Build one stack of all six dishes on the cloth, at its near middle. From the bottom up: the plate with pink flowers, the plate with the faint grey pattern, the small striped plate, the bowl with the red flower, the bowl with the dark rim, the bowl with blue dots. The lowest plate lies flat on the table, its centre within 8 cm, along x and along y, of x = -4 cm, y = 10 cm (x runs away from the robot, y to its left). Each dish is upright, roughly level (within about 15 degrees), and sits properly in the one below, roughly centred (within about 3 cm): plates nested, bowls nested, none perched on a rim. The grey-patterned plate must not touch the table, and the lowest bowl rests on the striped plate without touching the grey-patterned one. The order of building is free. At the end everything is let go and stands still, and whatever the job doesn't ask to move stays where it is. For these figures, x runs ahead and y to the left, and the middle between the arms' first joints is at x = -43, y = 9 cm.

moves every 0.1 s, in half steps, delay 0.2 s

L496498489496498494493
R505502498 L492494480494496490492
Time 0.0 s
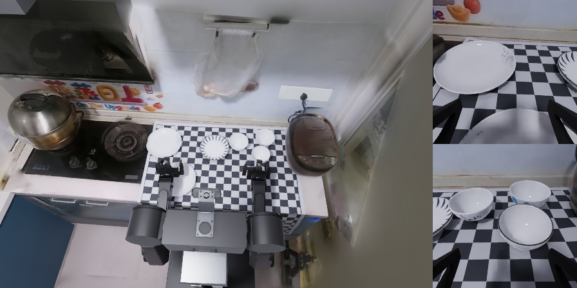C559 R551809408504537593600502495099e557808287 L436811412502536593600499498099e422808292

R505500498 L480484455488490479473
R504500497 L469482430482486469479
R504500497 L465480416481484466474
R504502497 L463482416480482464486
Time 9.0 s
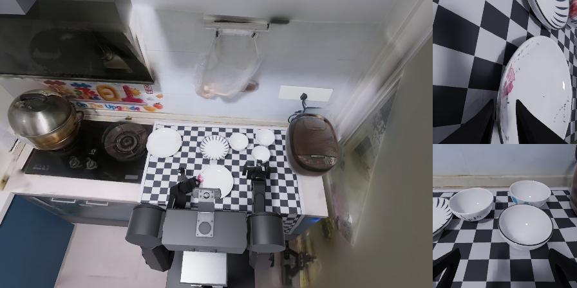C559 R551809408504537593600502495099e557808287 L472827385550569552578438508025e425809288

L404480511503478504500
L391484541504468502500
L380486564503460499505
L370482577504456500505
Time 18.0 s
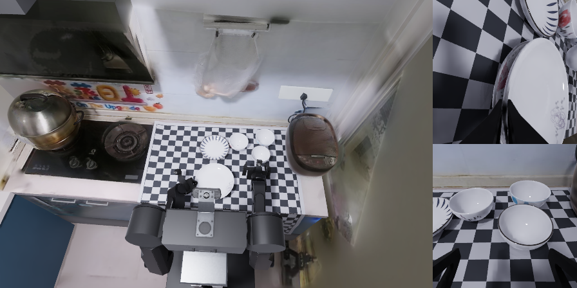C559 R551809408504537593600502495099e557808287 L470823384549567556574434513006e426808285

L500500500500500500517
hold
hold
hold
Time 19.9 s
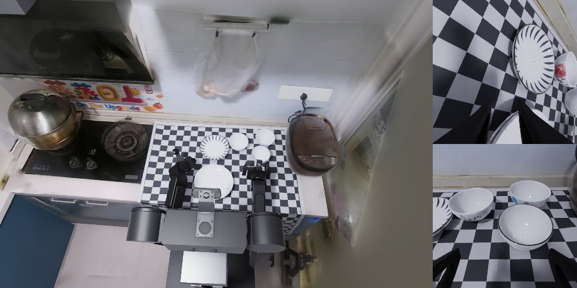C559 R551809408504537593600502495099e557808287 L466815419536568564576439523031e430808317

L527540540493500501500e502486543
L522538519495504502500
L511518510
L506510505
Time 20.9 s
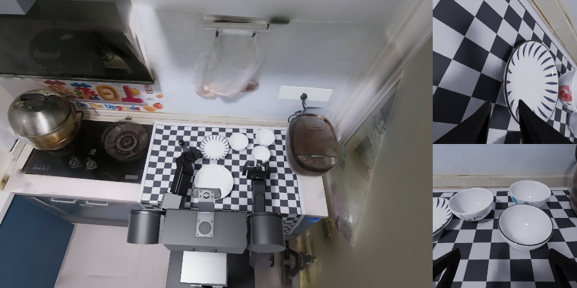C559 R551809408504537593600502495099e557808287 L471821430534569563576440524031e433805329

hold
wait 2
L506510510
L511518519
L515532525496500500500
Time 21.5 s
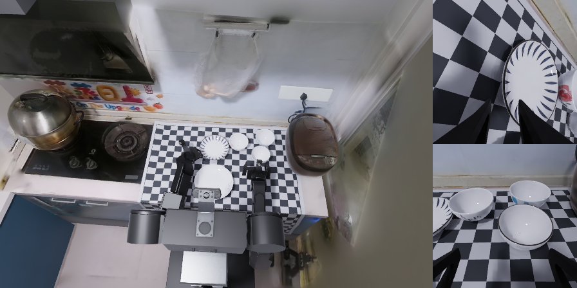C559 R551809408504537593600502495099e557808287 L471821430534569563577440524031e433805330

L520538527
L520536527
L516534523e500488529
L511528514e493490523
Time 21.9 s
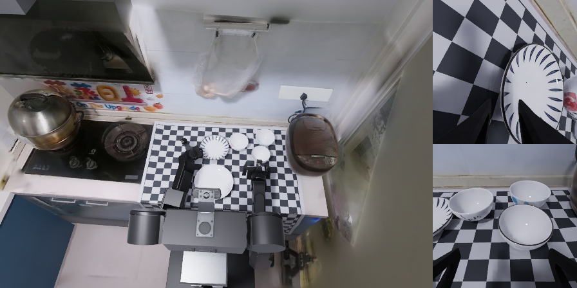C559 R551809408504537593600502495099e557808287 L474826436534569563577441523031e434803334

L506520510
L493512505498498504469
L490508502498498504469
L493500501499500502482
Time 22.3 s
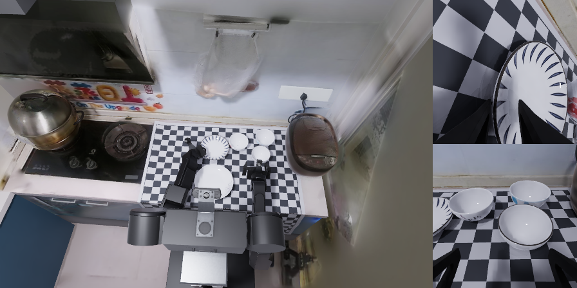C559 R551809408504537593600502495099e557808287 L478831439535570562576440524018e435802337

L495496502502500501495
L492496503502500501495
L492496503502500501495
L493486497
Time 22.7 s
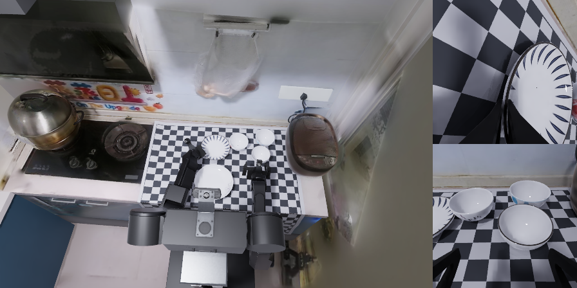C559 R551809408504537593600502495099e557808287 L477831439535570562576440525006e435802338

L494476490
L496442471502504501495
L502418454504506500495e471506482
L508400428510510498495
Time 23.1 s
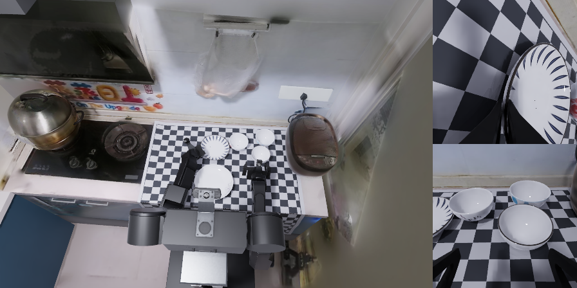C559 R551809408504537593600502495099e557808287 L476828436534573559577442527006e433802337

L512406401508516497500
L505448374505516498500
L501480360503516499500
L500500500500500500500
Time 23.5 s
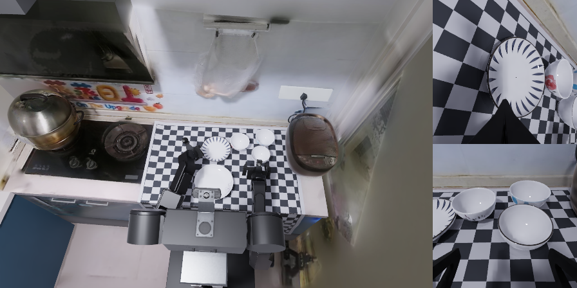C559 R551809408504537593600502495099e557808287 L477811421540570559579441517000e427803332

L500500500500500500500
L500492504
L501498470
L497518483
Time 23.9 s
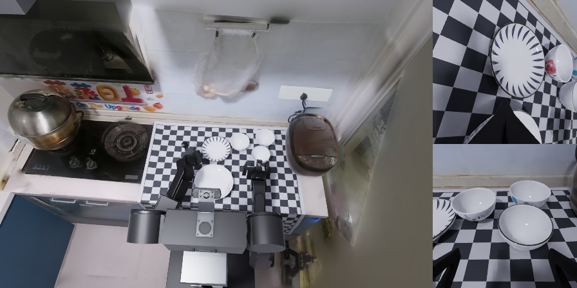C559 R551809408504537593600502495099e557808287 L477808416541569559580441514000e424804328

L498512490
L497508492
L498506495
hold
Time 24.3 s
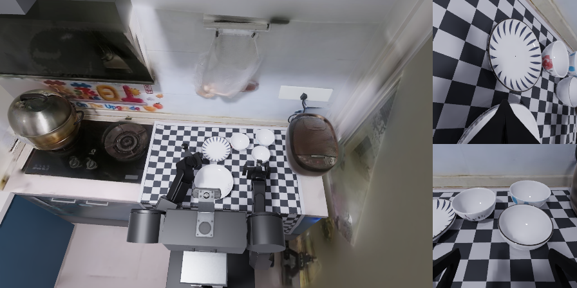C559 R551809408504537593600502495099e557808287 L476811414541570558579441515000e424805326

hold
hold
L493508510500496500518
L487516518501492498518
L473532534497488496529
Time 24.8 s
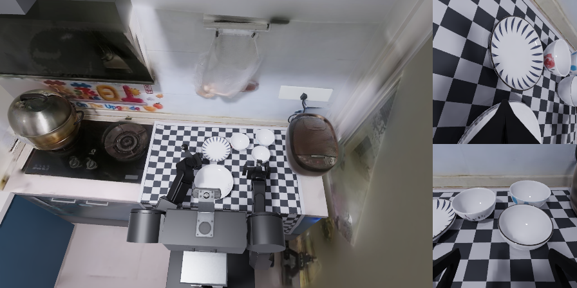C559 R551809408504537593600502495099e557808287 L476811414541571558580441516001e424805325

L468546540495484497517
L483552545494488499510
L507548546495494496500
L514534540
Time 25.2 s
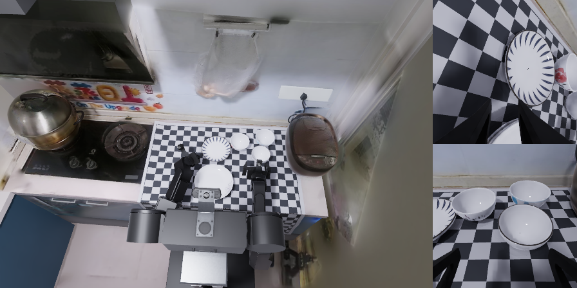C559 R551809408504537593600502495099e557808287 L470819420535571561578442523031e425805325

L513520533
L507506521
L506498514
L505490513
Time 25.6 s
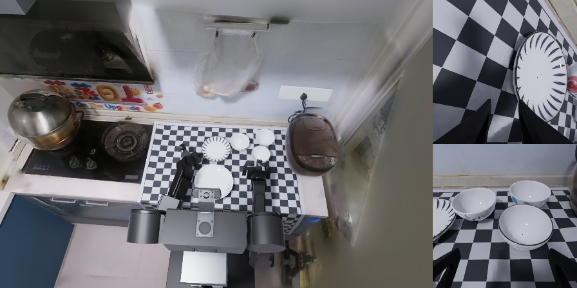C559 R551809408504537593600502495099e557808287 L472825424535572560578442525031e427805327

L505488513
L505488513
L505488513
L505492509
L503498504
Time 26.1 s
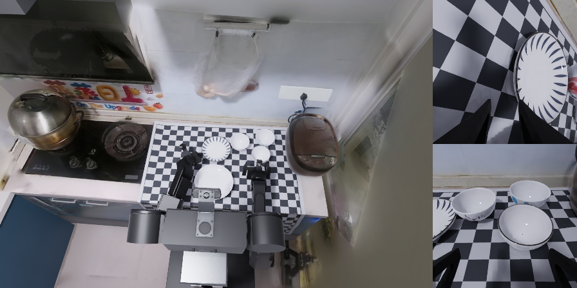C559 R551809408504537593600502495099e557808287 L472824426535571561577441524031e427805328

hold
hold
hold
hold
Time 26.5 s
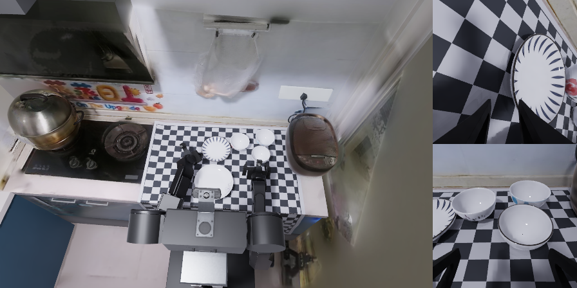C559 R551809408504537593600502495099e557808287 L472824426536571561577441524031e428804329

L504498511
L508500520502500501500
L515504529504502502500
L520512532
L519524529
L518530527
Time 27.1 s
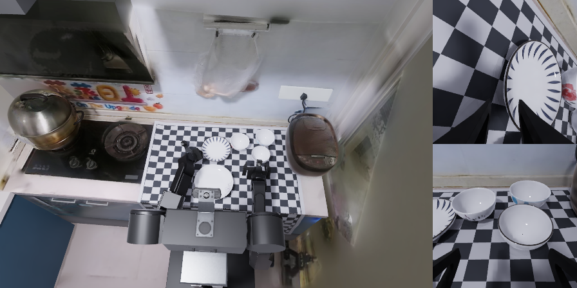C559 R551809408504537593600502495099e557808287 L475824431535570562577441522031e430803332

L513532519
L508530515
L505522509
L504516506e492494512
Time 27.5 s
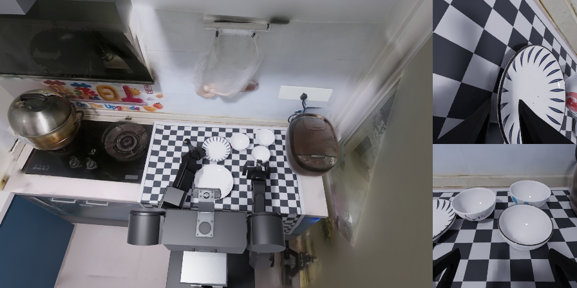C559 R551809408504537593600502495099e557808287 L478829436536570562577441522031e432802336

L503506504500500500469e489494508
L497504501502502505469
L494504499500500504482
L495502497501502503495
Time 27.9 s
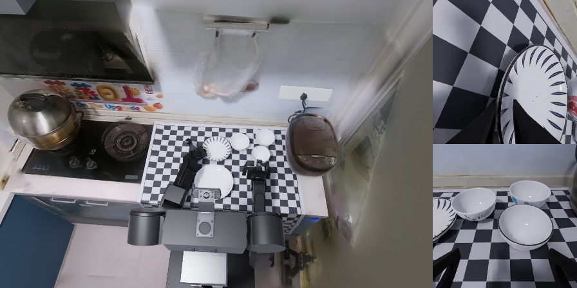C559 R551809408504537593600502495099e557808287 L479830437536570562576439523006e433801338

L496500498503502504495
L496500498501502503495
L484494497
L472486498
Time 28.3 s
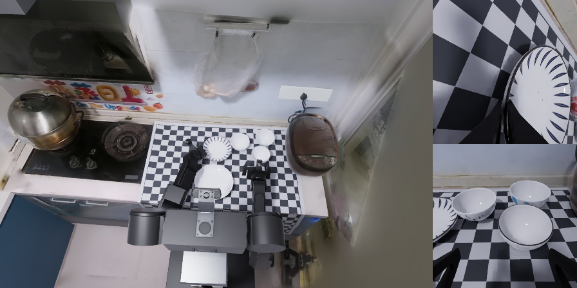C559 R551809408504537593600502495099e557808287 L479830437536570562577440523006e432801338

L472446498
L485410495
L506388474512504499495
L514390451512508497495
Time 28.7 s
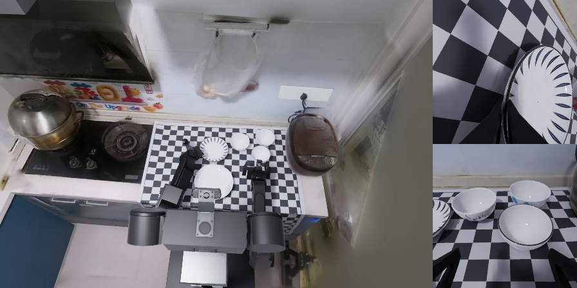C559 R551809408504537593600502495099e557808287 L473827435534574558577443527006e428801337

L516422401511516496495
L509460362507520499495
L502492339503522499495
L507488343505522498495
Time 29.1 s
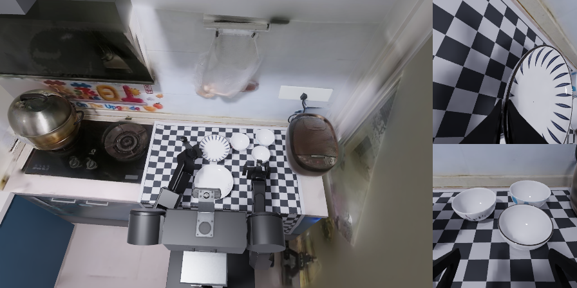C559 R551809408504537593600502495099e557808287 L475812420539571559579441518006e423803330

L509476371506516496495
L510474392506512496495
L508478428506508496495
L505482449505506498495
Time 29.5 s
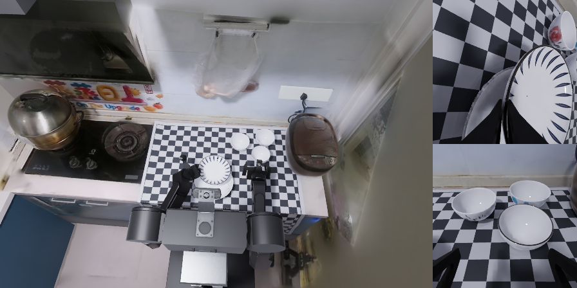C559 R551809408504537593600502495099e557808287 L475813393546571553580441510006e415806312

L501490474
L503490488
L503490495
L503490495
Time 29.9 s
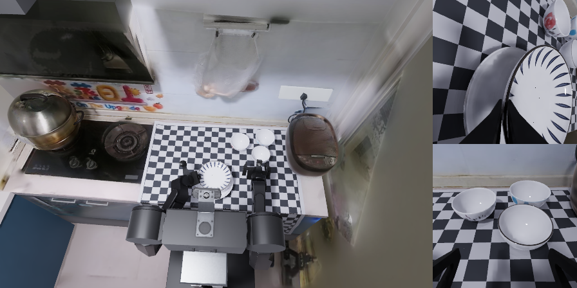C559 R551809408504537593600502495099e557808287 L475812388547571553580441507006e413806306

L503490495
L503490495
L503494495
L502498496
hold
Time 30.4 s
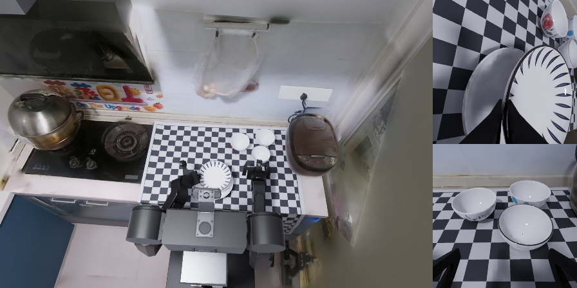C559 R551809408504537593600502495099e557808287 L476811388548570554580440506006e413806306

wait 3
L493516497494500499495
L486532491487500498495
L486554493489500499495
L481570502495496502495
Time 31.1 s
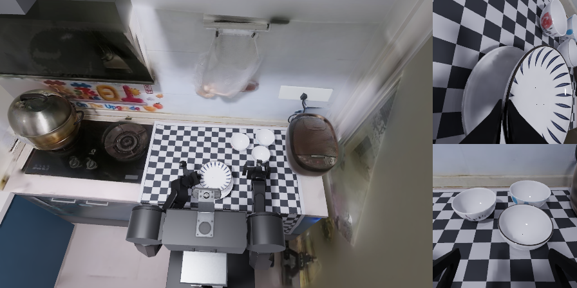C559 R551809408504537593600502495099e557808287 L476812386549570551579439506006e413806304

L484564501492496503495
L487550498492498503495
L491524505
L491514505
